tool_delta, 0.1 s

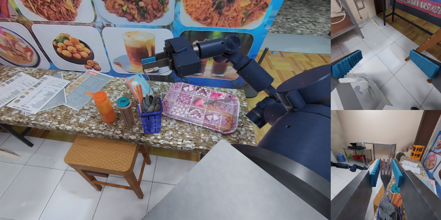R -66 294 448, -97 8 -25, -25 -3 97, 23. L -652 840 10, -51 66 55, 75 3 66, 91. Base. Head -42 50. Camera 682, 0 76 64, 100 1 0

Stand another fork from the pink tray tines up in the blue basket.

R495503494500503500477 L500500500 B500500500
